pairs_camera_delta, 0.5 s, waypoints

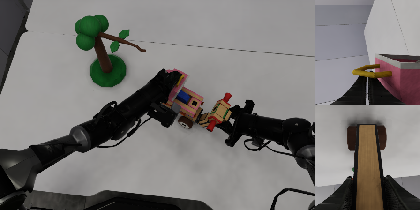R 186 41 766, -63 -13 76, -53 79 -31, 31. L 50 -76 686, 69 -54 47, -20 49 85, 0. Camera 870, 0 -35 -94

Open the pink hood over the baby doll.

R: position x=+0 y=+0 z=+0 rotation rx=-0.1 ry=+0.0 rz=+0.1 grip=-11 | L: position x=+0 y=+0 z=+0 rotation rx=+0.3 ry=+0.3 rz=+0.0
